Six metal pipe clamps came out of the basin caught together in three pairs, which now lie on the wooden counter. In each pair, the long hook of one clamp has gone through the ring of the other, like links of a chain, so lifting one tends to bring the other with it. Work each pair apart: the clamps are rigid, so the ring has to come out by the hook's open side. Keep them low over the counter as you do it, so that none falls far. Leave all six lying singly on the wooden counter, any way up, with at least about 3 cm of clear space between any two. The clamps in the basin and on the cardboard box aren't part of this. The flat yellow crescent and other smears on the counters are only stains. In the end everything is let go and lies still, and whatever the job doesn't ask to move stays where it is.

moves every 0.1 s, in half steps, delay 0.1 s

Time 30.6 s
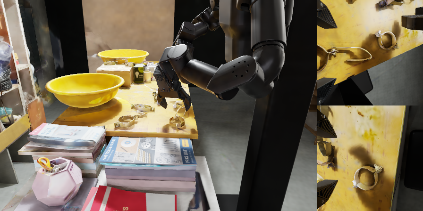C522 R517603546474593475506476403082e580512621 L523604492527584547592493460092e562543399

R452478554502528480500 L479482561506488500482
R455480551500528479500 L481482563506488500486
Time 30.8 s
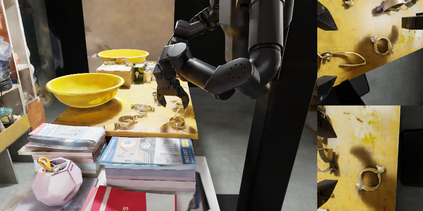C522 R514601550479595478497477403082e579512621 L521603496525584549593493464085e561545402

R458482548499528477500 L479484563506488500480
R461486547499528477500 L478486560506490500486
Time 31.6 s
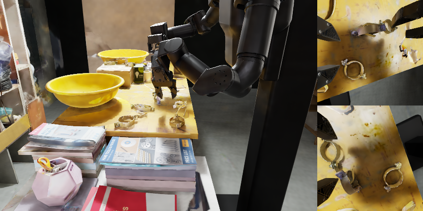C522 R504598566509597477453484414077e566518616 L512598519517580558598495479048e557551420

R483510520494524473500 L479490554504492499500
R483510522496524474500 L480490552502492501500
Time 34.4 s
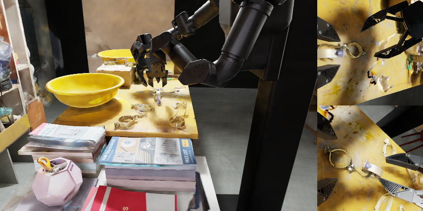C522 R495602574540578452414515451076e541519602 L501592550503573568600498498047e548551441

R513518498510512501500 L506512521518498501500e518508481
R523528486509518497500e531482535 L508532523514494496500e511504493
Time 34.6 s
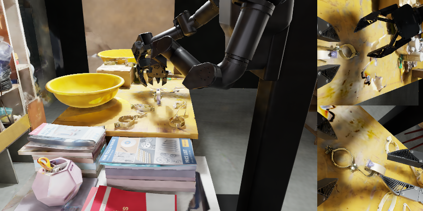C522 R494603575537580453412515455076e544518605 L501591552502566575600501497047e551552439

R524522491506510495500e516486522 L505526512505496497500
R517518491499504498500 L503526503500498494500
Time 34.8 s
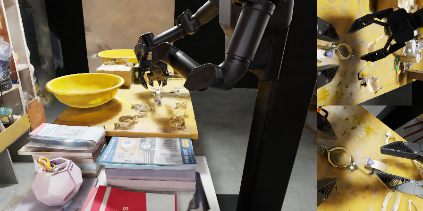C522 R497606574536581453410517461076e547517608 L501594554501563577600500499047e552552438

R504514480492506500500 L501522504
R510518480492506498500 L499522504499498496500e484494497
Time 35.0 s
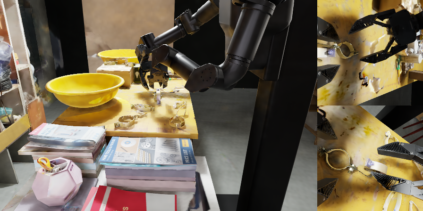C522 R498607572535580451409517462076e548517608 L502598555502564577600498499047e552552439

R509518484494506500500 L499518504499498496500e481492494
R508514486496506501500 L497516497
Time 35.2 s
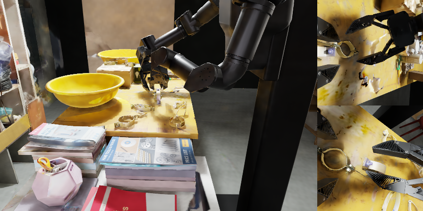C522 R499609571535579449408517464076e548518608 L502599555502563577600496500047e551552439

R505508491 L499510498499500498500
R502504492496502501500 L500508500
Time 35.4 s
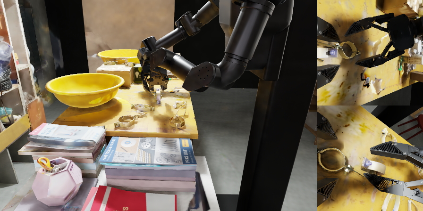C522 R500610569534578448408517465076e549519607 L502601555503564577600495500047e550551438

R501506490496504501500 L499508502
R502510488496506501500 L499508504501500498500e481492494
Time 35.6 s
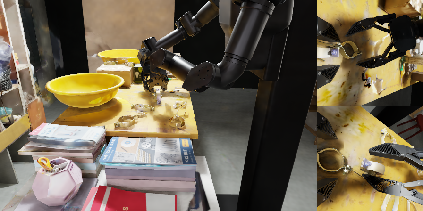C522 R500611569534577447408516465076e549519607 L502601555503564577600495500047e550551438

R502510488496504501500 L501510504e477490493
R502506492498502501460 L495508496498500499460
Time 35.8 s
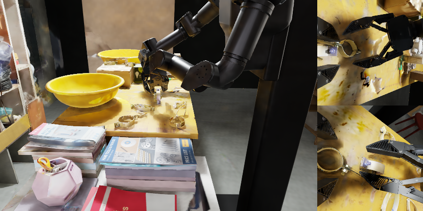C522 R501612568533577445407516466076e549520607 L502602556504563577600494500047e549551438

R499500496498502501460 L499502498498500499460
R497498497500502500460 L498500499500500500464
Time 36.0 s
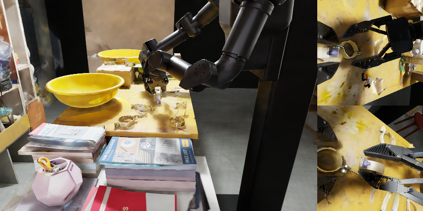C522 R501612567533576444407516467060e549520607 L502603556504564577600494500028e547550437

R496500499500500500460 L500500500500500500480
R498498499499500502460 L500500500500500500480
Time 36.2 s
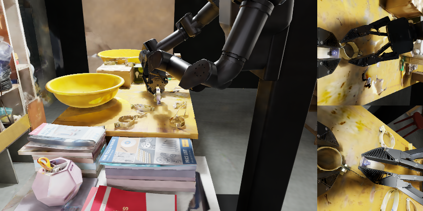C522 R501612567533576444407516467051e550520607 L502603555504564577600494500020e547550438

R498498499499500502460 L500500500500500500480
hold
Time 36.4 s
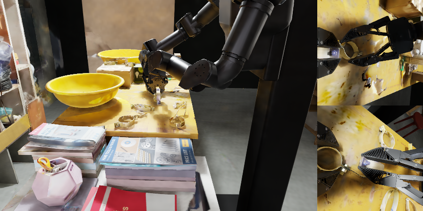C522 R501612567533576444407516467051e549520607 L502603555504564577600494500020e547550438

hold
hold
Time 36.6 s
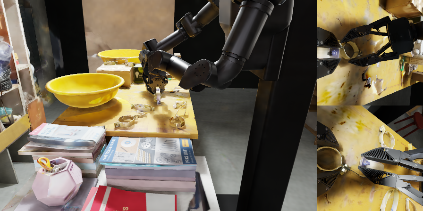C522 R501612567533576444407516467051e550520607 L502603555504564577600494500020e547550437

hold
R497494495497504497490 L500494500
R494486492493506496490 L500490500499498504490
R490482491493510496490 L501484502500498506490
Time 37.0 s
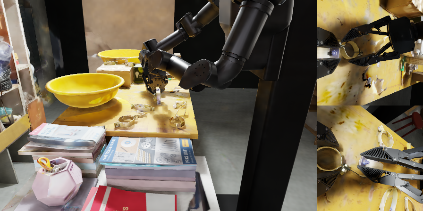C522 R500611567533575442407516468051e549520607 L502602555503564576600494501020e547550437

R488480492491512495490 L503484505502500507490
R478486497494510498490 L505490504500502506490e487494488
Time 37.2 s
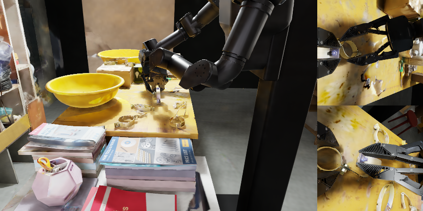C522 R499608565531572438406517472051e549521607 L502600556501564577600497501020e547550437

R465494504499508502490 L507494504500504508490e483490487
R458496506505506504490 L504494501496506507490
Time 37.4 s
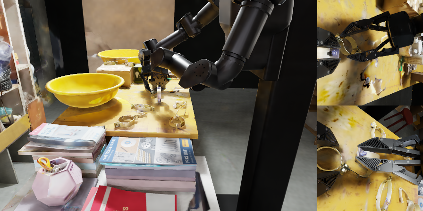C522 R496608566530572437405517474051e548521606 L503600556500565576600499500020e546550436

R457498512506504506490 L504496501494504505490
R455502516508502509490 L503500503493504504490
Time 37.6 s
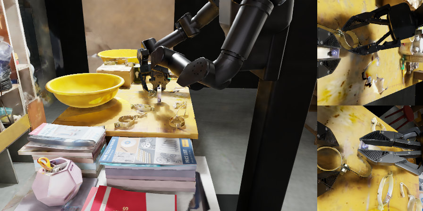C522 R494608567528573438404516476051e547521605 L503600556501566575600500499020e545549435

R460504515506500508490 L506502506493504502490
R465502512505500506490 L505500506493504502490
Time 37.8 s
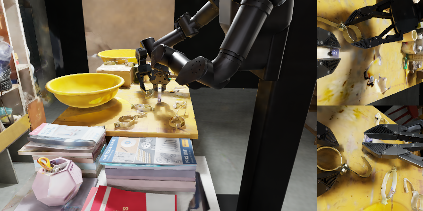C522 R490609568526576440404514476051e545521603 L504601556501568573600501498020e544548436

R472502510505500504490 L503502505495504503490e476488503
R479500506 L501500504e477488499
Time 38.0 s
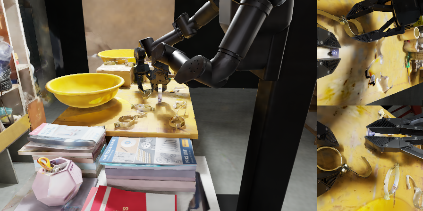C522 R487610570525577441404513477051e542521601 L505601556502570571600501496020e543548437

R484502504501500504490 L496504499496502501490
R486506504500500506490 L498508499497500497490
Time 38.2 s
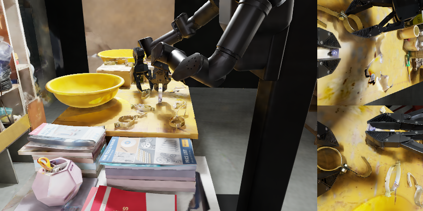C522 R485610570524578442404513477051e541521599 L505602556502571571600501496020e541547437

R484506504 L503506505499502498490
R482506503501502504490 L505506506499502498490
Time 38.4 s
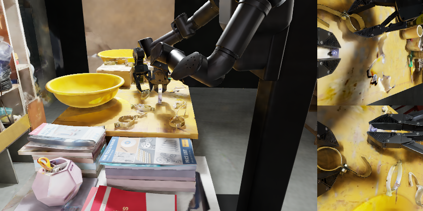C522 R484611571523578442403511476051e540522598 L505603556503572570600500495020e540546437

R483506501500502506490e488502486 L503506505497502497490
R489502503 L503504505e484490504
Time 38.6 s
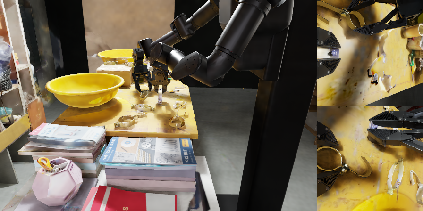C522 R483612571521579442403509477051e538522596 L505604556504572569600499495020e540546438

R496500501499500502526 L501500504500500500526
R496498499500500500526 L496500499499500502526
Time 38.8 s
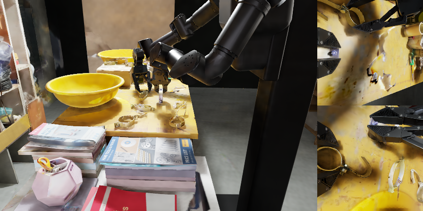C522 R482612571520579442403508477052e537523595 L506604557505572569600498494021e538545439

R496498499500500500523 L496500499500500500522
R498500501500500500510 L498500499500500500509
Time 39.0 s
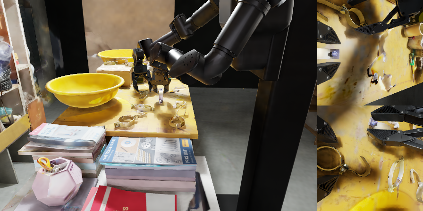C522 R482612571520579442403508477074e537523595 L505604557505573569600499494043e538545439

hold
Re505500506
